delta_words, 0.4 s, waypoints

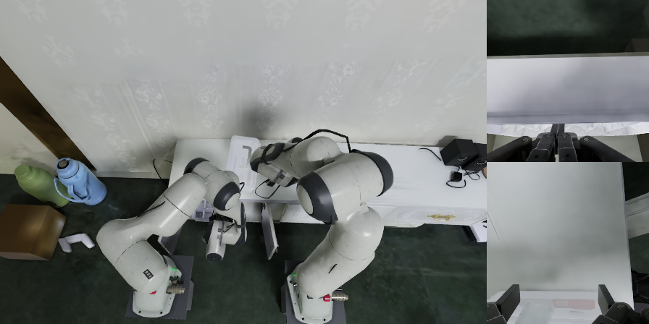R 152 1153 621, -20 96 17, -24 12 -96, 88. L -79 1488 557, 3 57 82, -100 -1 5, 2. Camera 1565, 2 86 51, 100 -3 0

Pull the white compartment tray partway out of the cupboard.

R right 0 L left 5 down 10 near 47 tipaway 3 tipright 1 close 2
